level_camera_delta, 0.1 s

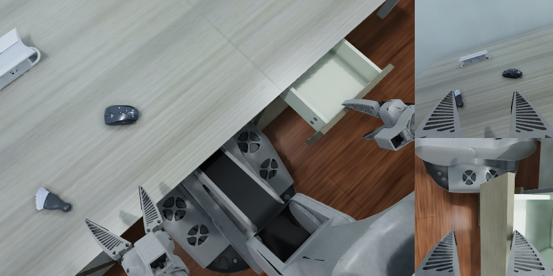R 457 878 305, -29 90 33, -60 -44 67, 120. L -200 680 35, -63 38 68, 78 27 57, 119. Camera 816, 0 96 27, 100 0 0

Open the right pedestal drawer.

R496466503500500500488 L493503500501497498453
